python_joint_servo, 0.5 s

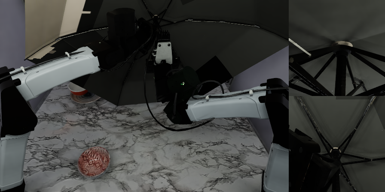R joints 59 107 73 74 47 -36, 351 -55 422, 89 7 46, 4 -100 6, 22. L joints -50 117 120 -2 -16 -67, 433 -43 442, 83 -55 3, -23 -31 92, 17. Camera -184 -2 647, 76 -1 -65, 0 -100 1
right.servo_j([1.031, 1.871, 1.278, 1.291, 0.816, -0.623])
right.gripper.move(0.022)
left.servo_j([-0.870, 2.043, 2.092, -0.032, -0.284, -1.171])
left.gripper.move(0.017)

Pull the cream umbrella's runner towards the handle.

right.servo_j([1.001, 1.884, 1.279, 1.363, 0.665, -0.674])
right.gripper.move(0.017)
left.servo_j([-0.881, 2.034, 2.114, -0.097, -0.255, -1.257])
left.gripper.move(0.000)
